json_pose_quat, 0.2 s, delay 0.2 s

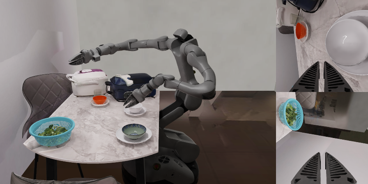R 829 -80 409, 85 51 -12, 1 21 98, 15. L 474 65 84, 61 -42 -67, -54 39 -75, 15. Camera 964 1688 810, -32 -88 -34, -94 34 0
{"right": {"position": [0.829, -0.080, 0.409], "rotation": [0.373, 0.310, 0.682, 0.547], "gripper": 0.015}, "left": {"position": [0.474, 0.065, 0.084], "rotation": [0.192, -0.420, 0.810, -0.361], "gripper": 0.015}}

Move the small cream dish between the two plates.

{"right": {"rotation": [0.373, 0.310, 0.683, 0.546], "gripper": 0.016}, "left": {"position": [0.501, 0.004, 0.093], "rotation": [0.186, -0.399, 0.821, -0.364], "gripper": 0.016}}
